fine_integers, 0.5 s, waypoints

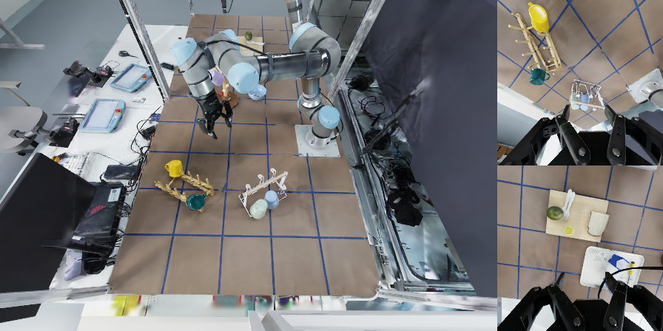R 633 -583 305, -1 1 -100, -17 99 1, 83. L 542 633 393, -29 23 -93, -67 -74 3, 74. Camera 447 1137 1015, -2 -49 -87, -100 -1 3
63308,-58313,30532,2626,-31215,-168,8327,54226,63323,39346,-27774,10754,5544,7439

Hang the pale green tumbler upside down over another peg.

63319,-58306,30524,2618,-31229,-167,8371,53751,66599,39028,-28266,10096,5286,7397
